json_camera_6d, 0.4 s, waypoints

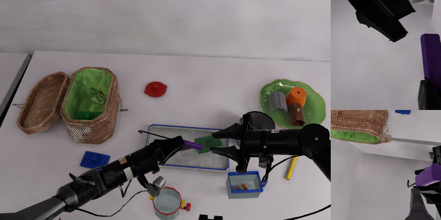R 126 82 784, -85 7 53, -22 86 -46, 34. L 33 87 808, 88 -38 28, -10 45 89, 17. Camera 957, 0 -62 -78
{"right": {"position": [0.126, 0.082, 0.784], "rotation": [0.485, 0.505, 0.714, -0.220, 0.861, -0.459], "gripper": 0.034}, "left": {"position": [0.033, 0.087, 0.808], "rotation": [0.466, 0.810, -0.356, -0.095, 0.446, 0.890], "gripper": 0.017}}

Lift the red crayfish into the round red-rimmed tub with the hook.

{"right": {"position": [0.081, 0.090, 0.807], "rotation": [0.486, 0.502, 0.716, -0.229, 0.863, -0.450], "gripper": 0.034}, "left": {"position": [0.032, 0.085, 0.808], "rotation": [0.475, 0.805, -0.355, -0.095, 0.448, 0.889], "gripper": 0.000}}
